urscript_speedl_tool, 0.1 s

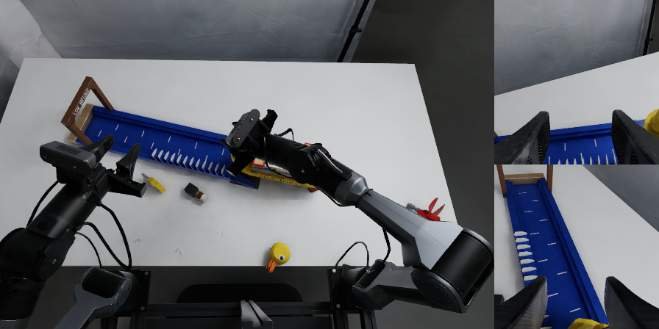R -22 608 327, -65 53 54, 56 -14 82, 42. L -221 502 241, 28 33 90, 94 8 -32, 46. Camera 851, 2 92 38, 100 -2 0

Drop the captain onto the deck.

speedl(in_tool([-0.053, -0.130, 0.073, 0.11, 0.00, 0.15]), a=5) # right
rq_move(145) # right
speedl(in_tool([0.000, 0.000, 0.000, 0.00, 0.00, 0.00]), a=5) # left
rq_move(138) # left
